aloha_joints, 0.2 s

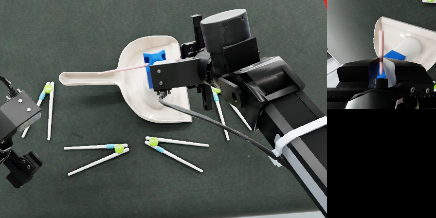R joints 19 125 109 -31 -6 -82, 553 -47 173, 58 32 -75, -76 -10 -64, 7. L joints 7 107 87 -52 10 56, 419 274 154, 30 -14 -94, 75 65 14, 84. Camera 264 18 707, 33 -3 -94, -8 -100 0
[0.124, 1.874, 1.513, -0.913, 0.172, 0.973, 0.99, 0.324, 2.183, 1.904, -0.539, -0.112, -1.430, 0.08]

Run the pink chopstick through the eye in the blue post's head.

[0.124, 1.874, 1.513, -0.913, 0.172, 0.973, 1.00, 0.335, 2.198, 1.911, -0.538, -0.092, -1.421, 0.00]
